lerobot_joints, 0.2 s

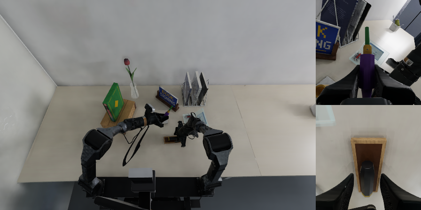R joints 12 105 -50 32 41 74, 278 -164 32, -3 34 -94, -100 -4 1, 44. L joints -34 115 -62 55 -42 -63, 364 -87 162, 35 -88 -31, -77 -46 45, 22. Camera -100 -24 1043, 53 -2 -85, -2 -100 1
{"right_j1.pos": 11.5, "right_j2.pos": 104.9, "right_j3.pos": -49.8, "right_j4.pos": 32.4, "right_j5.pos": 41.4, "right_j6.pos": 73.9, "right_grip.pos": 44, "left_j1.pos": -34.3, "left_j2.pos": 114.7, "left_j3.pos": -62.3, "left_j4.pos": 54.7, "left_j5.pos": -42.0, "left_j6.pos": -63.0, "left_grip.pos": 22}

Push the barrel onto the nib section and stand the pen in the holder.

{"right_j1.pos": 12.0, "right_j2.pos": 105.2, "right_j3.pos": -48.9, "right_j4.pos": 32.8, "right_j5.pos": 39.6, "right_j6.pos": 73.2, "right_grip.pos": 45, "left_j1.pos": -34.3, "left_j2.pos": 114.7, "left_j3.pos": -62.3, "left_j4.pos": 54.7, "left_j5.pos": -42.0, "left_j6.pos": -63.0, "left_grip.pos": 0}
